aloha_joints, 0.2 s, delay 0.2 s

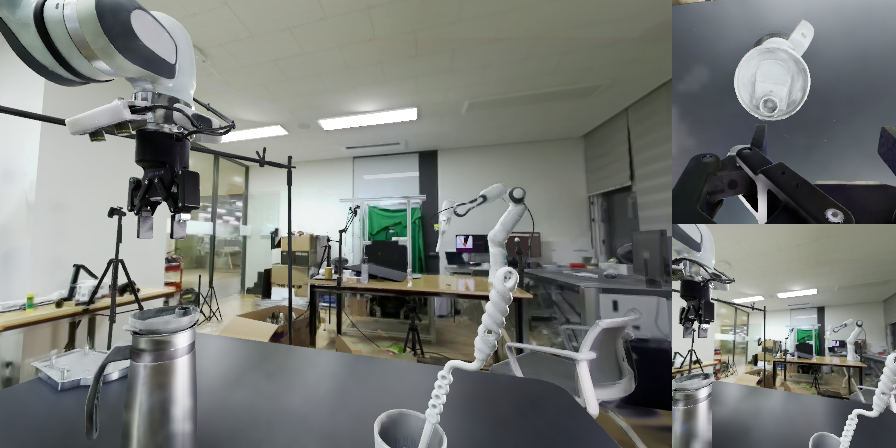R joints 14 -29 2 -150 2 121 15, 367 108 360, 2 1 -100, 1 100 1, 79. Camera 94 -330 352, 90 42 7, 43 -90 0
[0.253, -0.508, 0.030, -2.611, 0.033, 2.118, 0.267, 0.93]

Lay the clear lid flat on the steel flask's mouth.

[0.251, -0.496, 0.029, -2.590, 0.027, 2.083, 0.258, 1.00]
